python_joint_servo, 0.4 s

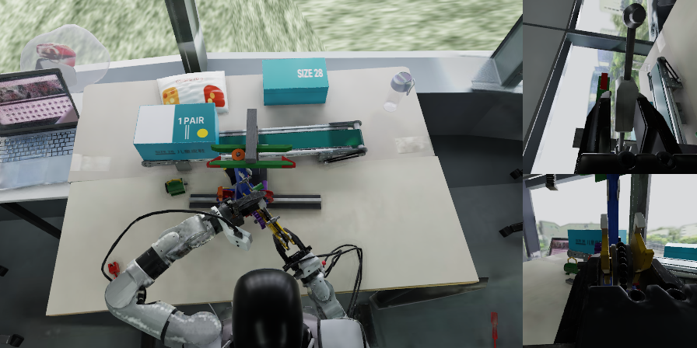R joints 7 -18 22 -27 13 -16 7, 251 -33 144, 80 54 25, 56 -83 0, 28. L joints -76 82 -57 -22 -13 -13 -6, 300 10 277, 50 -87 -2, -13 -5 -99, 15. Camera -30 8 1063, 45 0 -90, -3 -100 -2
right.servo_j([0.125, -0.312, 0.377, -0.468, 0.223, -0.274, 0.129])
right.gripper.move(0.028)
left.servo_j([-1.334, 1.429, -0.993, -0.392, -0.220, -0.227, -0.101])
left.gripper.move(0.015)

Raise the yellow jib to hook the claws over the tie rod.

right.servo_j([-0.014, -0.310, 0.347, -0.753, 0.277, 0.112, 0.006])
right.gripper.move(0.023)
left.servo_j([-1.337, 1.434, -0.987, -0.384, -0.231, -0.223, -0.098])
left.gripper.move(0.000)
